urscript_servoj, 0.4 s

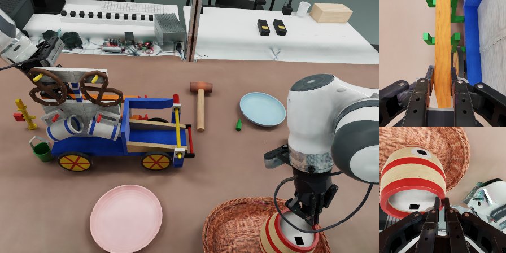R joints 51 -7 14 -141 14 110 41, 92 -192 181, -37 -30 -88, 34 -92 17, 8. L joints 13 12 -11 -126 -39 129 121, 530 455 158, -1 -52 -85, -100 1 0, 21. Camera -107 182 745, 65 -14 -75, -9 -99 10
servoj([0.8840, -0.1145, 0.2495, -2.4629, 0.2437, 1.9126, 0.7111]) # right
rq_move(232) # right
servoj([0.2330, 0.2009, -0.1931, -2.1960, -0.6724, 2.2458, 2.1190]) # left
rq_move(191) # left

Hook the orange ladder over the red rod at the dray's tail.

servoj([0.8875, -0.0876, 0.2591, -2.4662, 0.2038, 1.9402, 0.7250]) # right
rq_move(254) # right
servoj([0.2332, 0.1939, -0.1951, -2.1945, -0.6814, 2.2418, 2.1159]) # left
rq_move(255) # left
